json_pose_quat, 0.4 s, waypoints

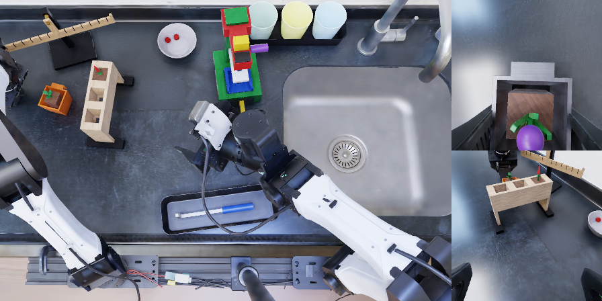R 281 67 173, 43 77 -47, 87 -49 0, 94. L 418 537 42, 11 47 -88, 97 -25 -1, 54. Camera 60 0 885, 24 0 -97, 1 -100 0
{"right": {"position": [0.281, 0.067, 0.173], "rotation": [0.261, -0.740, -0.433, -0.443], "gripper": 0.094}, "left": {"position": [0.418, 0.537, 0.042], "rotation": [0.156, -0.767, -0.591, -0.194], "gripper": 0.054}}

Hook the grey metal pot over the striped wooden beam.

{"right": {"position": [0.280, 0.066, 0.172], "rotation": [0.261, -0.741, -0.434, -0.440]}, "left": {"position": [0.416, 0.536, 0.073], "rotation": [0.158, -0.764, -0.590, -0.206], "gripper": 0.013}}
